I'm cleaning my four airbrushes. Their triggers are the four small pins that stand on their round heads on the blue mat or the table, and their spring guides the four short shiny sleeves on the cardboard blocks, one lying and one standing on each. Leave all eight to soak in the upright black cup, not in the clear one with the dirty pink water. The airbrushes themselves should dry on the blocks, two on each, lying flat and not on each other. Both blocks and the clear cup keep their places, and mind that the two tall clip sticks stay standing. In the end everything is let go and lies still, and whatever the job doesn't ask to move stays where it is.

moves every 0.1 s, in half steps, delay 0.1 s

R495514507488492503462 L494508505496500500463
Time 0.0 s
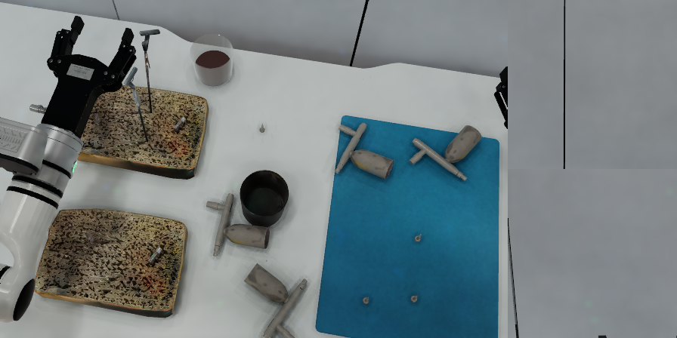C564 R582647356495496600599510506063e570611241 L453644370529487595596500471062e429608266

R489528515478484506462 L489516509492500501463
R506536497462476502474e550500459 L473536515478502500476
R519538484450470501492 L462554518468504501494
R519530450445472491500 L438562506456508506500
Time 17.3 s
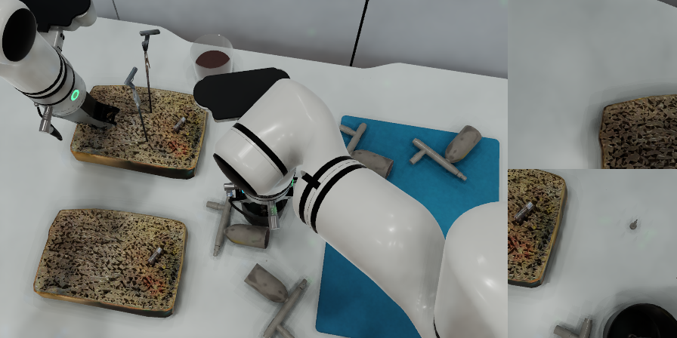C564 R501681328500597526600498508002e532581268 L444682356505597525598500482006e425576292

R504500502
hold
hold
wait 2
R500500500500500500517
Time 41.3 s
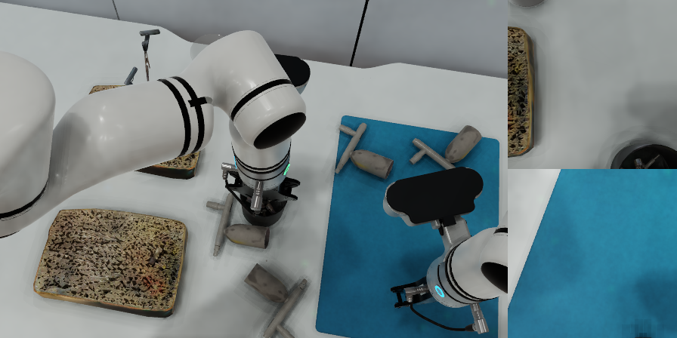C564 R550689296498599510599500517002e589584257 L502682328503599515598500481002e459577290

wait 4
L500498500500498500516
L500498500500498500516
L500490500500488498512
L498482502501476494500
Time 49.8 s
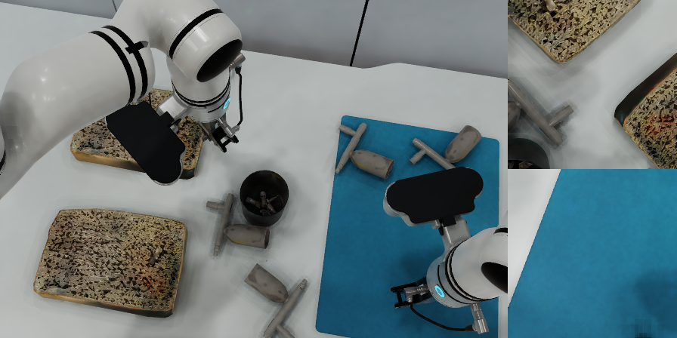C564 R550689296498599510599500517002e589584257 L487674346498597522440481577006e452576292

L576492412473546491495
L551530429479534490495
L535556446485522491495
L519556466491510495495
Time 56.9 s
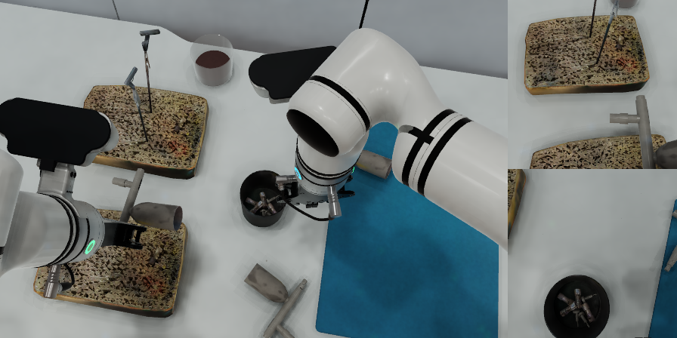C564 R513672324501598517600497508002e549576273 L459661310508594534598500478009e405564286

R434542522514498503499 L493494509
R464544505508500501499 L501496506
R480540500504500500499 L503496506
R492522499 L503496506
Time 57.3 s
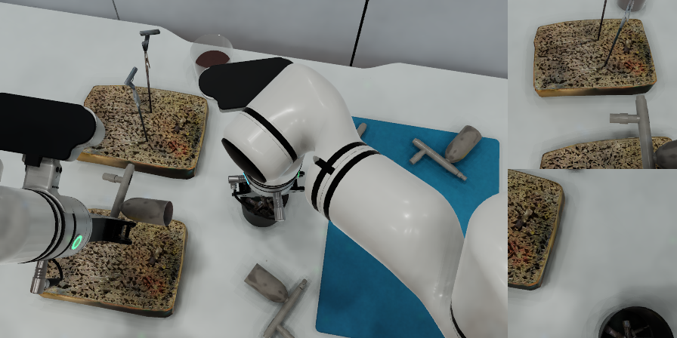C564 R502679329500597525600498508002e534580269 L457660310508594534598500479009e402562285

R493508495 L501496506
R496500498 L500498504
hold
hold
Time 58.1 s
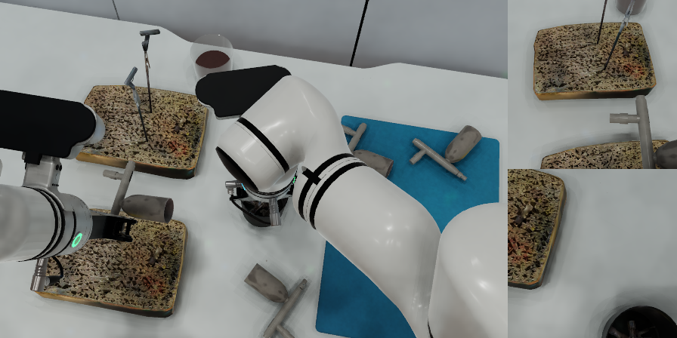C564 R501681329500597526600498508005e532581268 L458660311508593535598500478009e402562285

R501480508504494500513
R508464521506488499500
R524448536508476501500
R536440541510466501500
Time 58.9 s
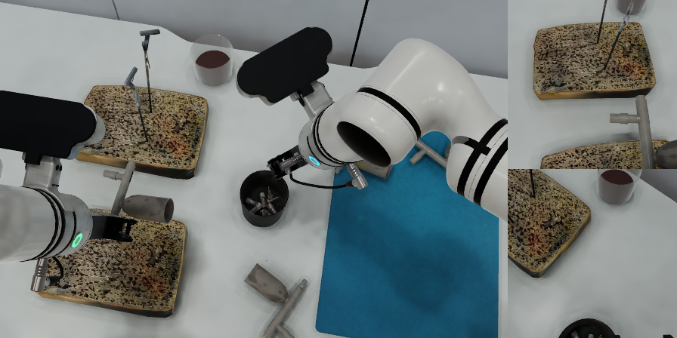C564 R514668336482592534584496554040e564577270 L458660311508593535598500479009e402562285

R649522484526450501500
R643528480526458503500
R589520483516478502500
R577522491513486505500
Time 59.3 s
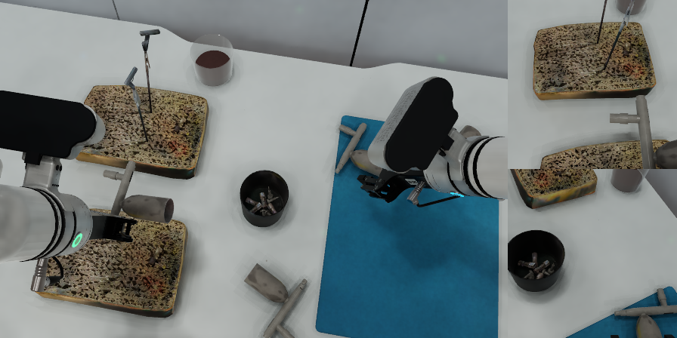C564 R539671334468585542559484579041e590581256 L458660311508593535598500479009e402562285

R572524493518472504500
R576534493510486503500
R551532489502494504500
R516514494
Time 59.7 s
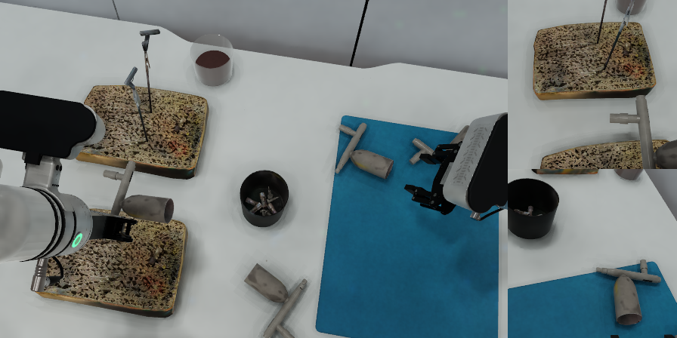C564 R553675334460580545545474585041e595587248 L458660311508593535598500479009e402562285

R504508496
R496502498
hold
hold
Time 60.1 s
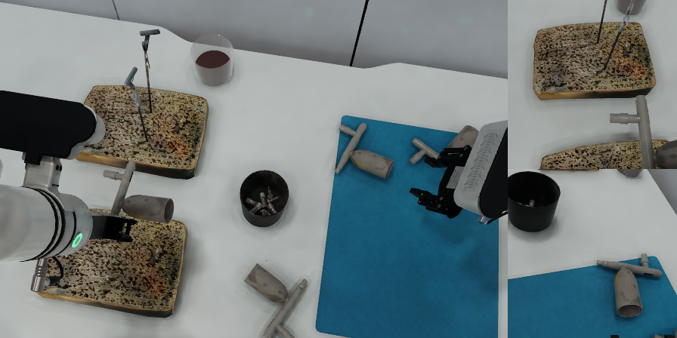C564 R554677333459580545545475586041e594589247 L458660311508593535598500479009e402561285

hold
R483504514 L478498522496508498492
R466510527498500500500 L458496544491516495492
R447518533 L433500581491520495492
R439526534 L430508591491526493492
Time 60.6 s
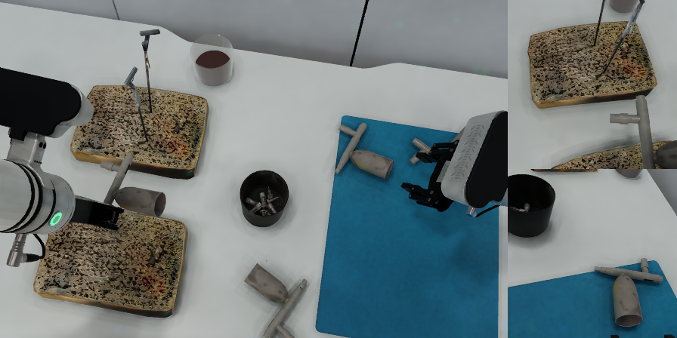C564 R549679337459580544546476586041e589590251 L452661318514595527593496464009e398555282

R448530527 L437512596497524494492
R469516513 L466506564501514494492
R477518510 L469514555500514496492
R489512509 L482514538498514496492
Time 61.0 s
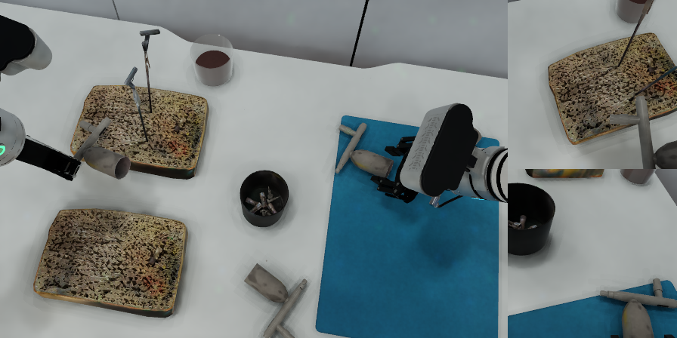C564 R543683341459580544545476586041e580593256 L443662332520595524586494450009e396553281

R489512507 L470538559502516500492
R495514511500502502500 L466564584508536503492
R497516508 L485584574508524501492
R494514505 L520600538504512498492
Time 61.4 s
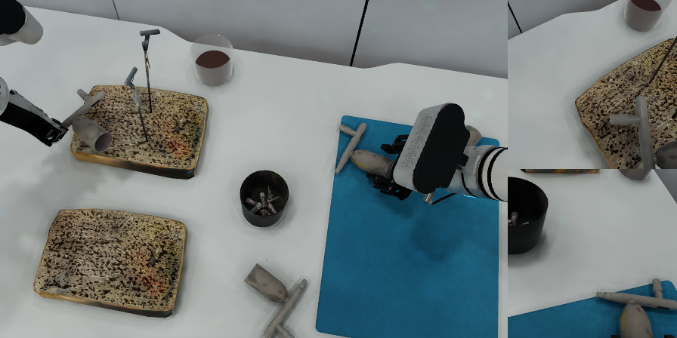C564 R542686343459580544546476585041e575594259 L435670348523594525575500434009e401565283

R494506503500500500460 L534576515502506498492
R494500501500500500460 L529546505
R498498500500498500472 L515518507
R506500501500500498473 L505504508
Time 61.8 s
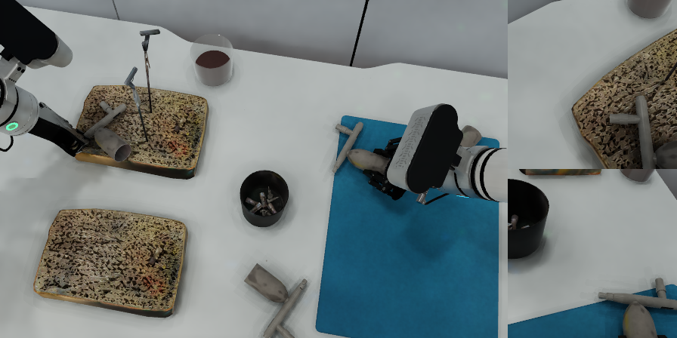C564 R540687343459580544546476586029e572594260 L438683351524594525572500431009e410578285

R502498502500502500473 L504500502
hold
R506502499
L496500502
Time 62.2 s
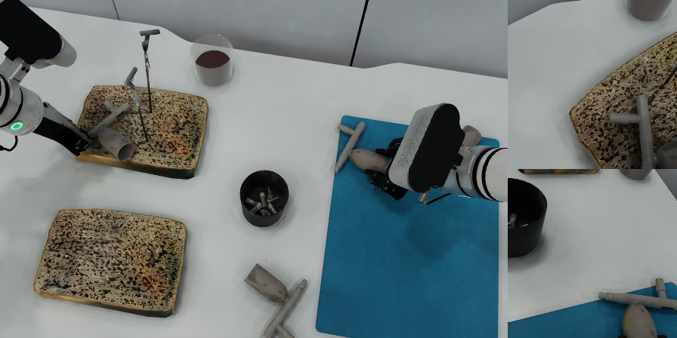C564 R541687343459580544547477585029e572594260 L440684351525593525572500431009e411578285

L496500502
hold
hold
hold
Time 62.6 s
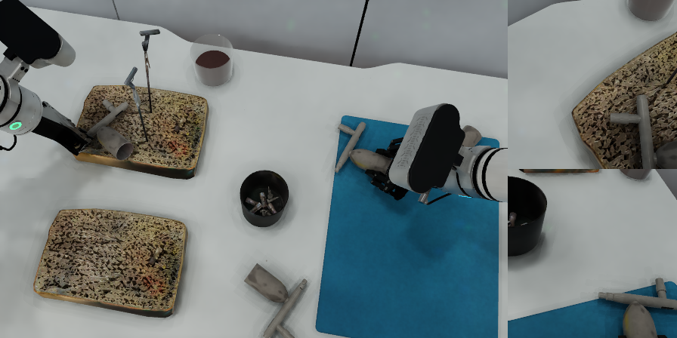C564 R541687343459580544547476585029e572594260 L439684352525593526572500431009e411578285

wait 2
R496486500500498500490
R490472503500496500490
R464444497502490500490
R439428490502486500490
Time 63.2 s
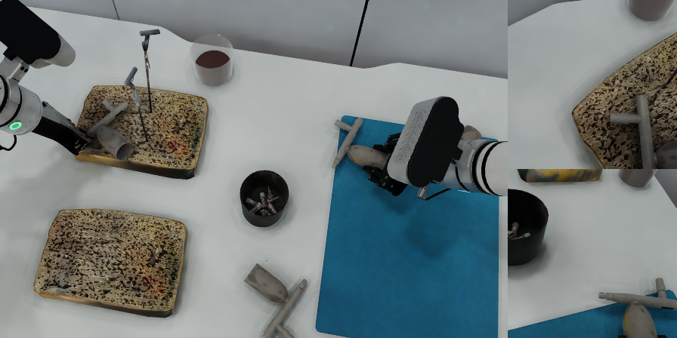C564 R538683343458580543546477586029e575592259 L439684352525593526572500431009e411578285

R411432474506482499490
R402446463506484497490
R387460449506484497490
R385468449506486499490
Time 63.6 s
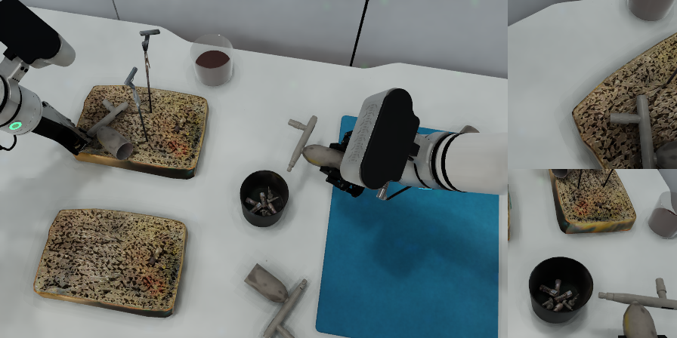C564 R520671336454579540539477589029e582587259 L439684352525593526572500431009e411578285

R378476445506488499490
R378482443504490500490
R369488438504488498490
R373496436502490498490
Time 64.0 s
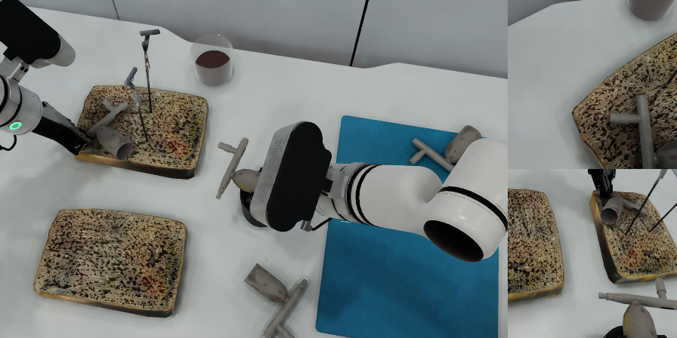C564 R497668325453579539535476591029e577585263 L439684352525593526572500431009e411578285

R371502434502490500490
R369506434500494500490e411552494
R371520436e399550490
R369530434498494500490
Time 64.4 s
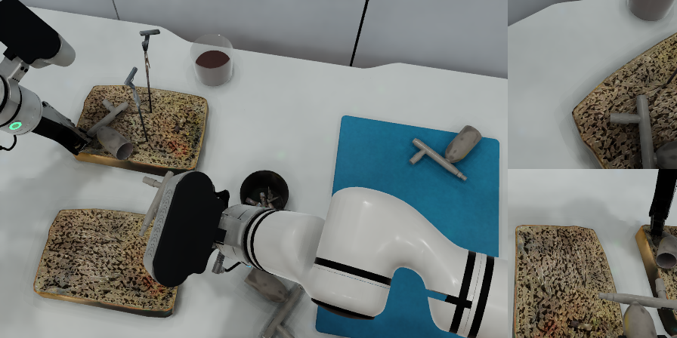C564 R473669314452579538532475591029e562592264 L439684352525593526572500431009e411578285

R393544450498492500490
R410552462498492500490
R446546481
R465530487
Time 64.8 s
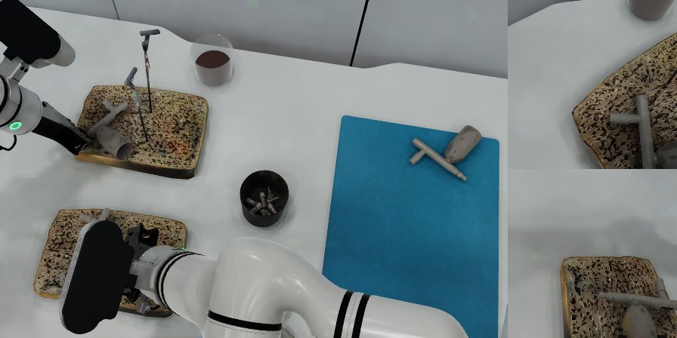C564 R454678305451580536529476593029e545597262 L439684352525593526572500431009e411578285

R484510500
R494498503
R498498500
hold
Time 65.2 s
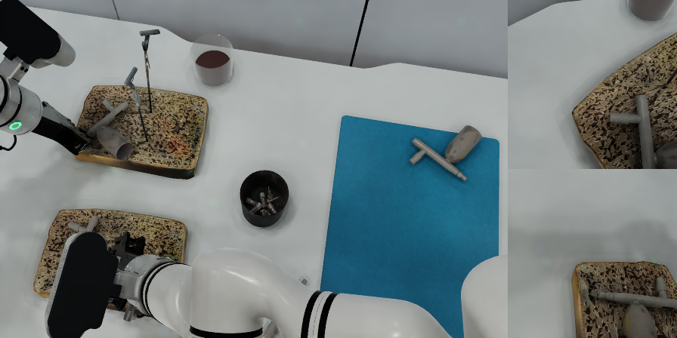C564 R451680305451580535528476593029e540593264 L439684352525593526572500431009e411578285

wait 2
R500500500500498500514
R500500500500498500513
R500498502500500500511
R502498502
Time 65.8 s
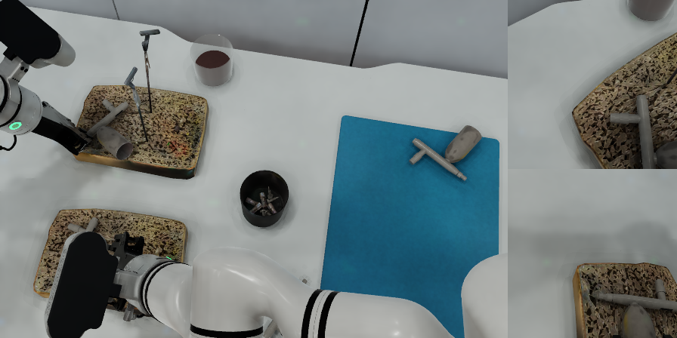C564 R451680304451580535527476593039e540593264 L439684352525593526572500431009e411578285

R507484493500498498500e506478516
R513468487499496494500e512466523
R527460489503490488500 L500500500500500500514
R537460492503490486500 L500498500500500500512
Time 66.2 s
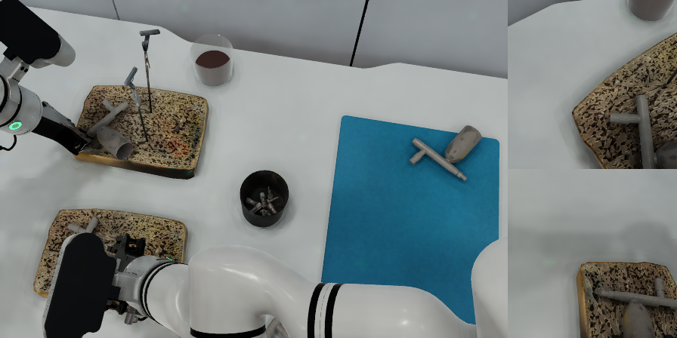C564 R453677302452581534525476594040e542588267 L439684352525593526572500431009e411578285

R573462503502482478500 L500496500500500500510
R604460514501476472500 L500494500
R630470534501476468500 L499480492500512500500
R635478541503476466500 L499468486500522500500
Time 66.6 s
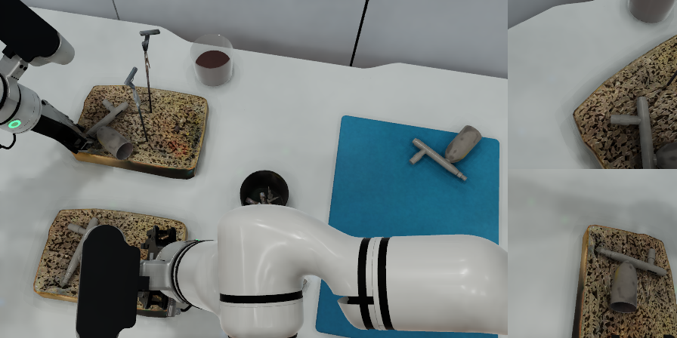C564 R469670302462588527505472596040e549577273 L439682351525593526571500430020e410577285

R635484545503480466500 L508456479500532500500
R631488546503480468500e548476501 L521452470500542502500
R631494548505482467500e548490495 L552458453502552502522
R633500545505484467500 L573468441504560504522
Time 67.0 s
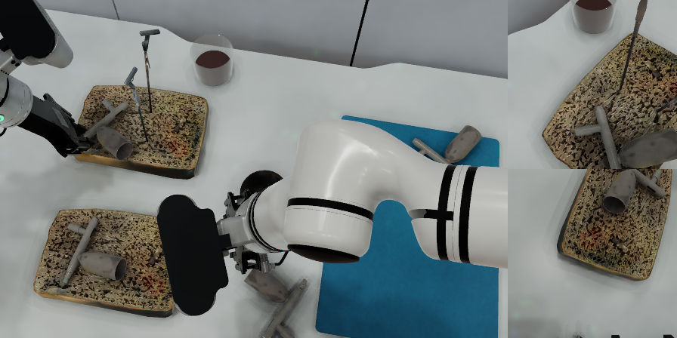C564 R495667311480595525480471594040e558567275 L443674346530594519550501413024e407573285

R631500546505482467500 L589484427502562504514
R631500550507482467500 L593494427500562504500
R630504552509482467500e533504493 L601502424498564500500
R630504552509482467500e535514491 L605508422496564498500
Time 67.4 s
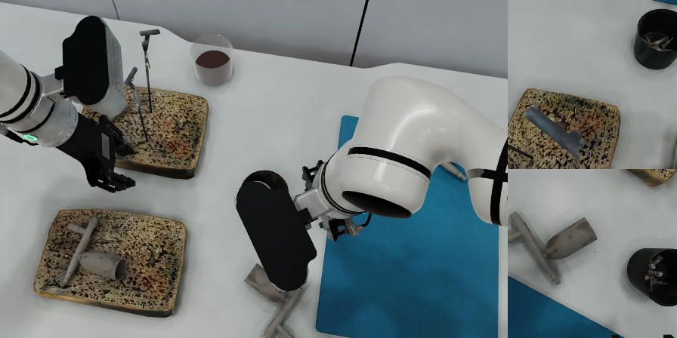C564 R521667321499596528460474588040e565564274 L461671332533594506507504400041e408570287

R629508550511482467500 L601512420496564498500
R626506552511482467500 L599512422496564498500e575512527
R624508556513482467500 L588514429494558501500e581510524
R622506561515482468500e531536483 L586510435494554499500
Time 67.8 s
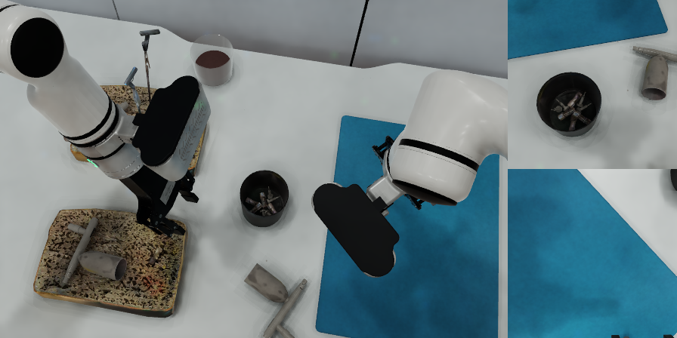C564 R547668332517591537442479578040e570567272 L479674317532594488462501408041e420573291

R612508554511482471500e530548479 L564508452496538498500
R605514546509488473500 L545506464498522500500
R568514534506492481500 L519504484500510500500
R538510522503494490500 L507502493
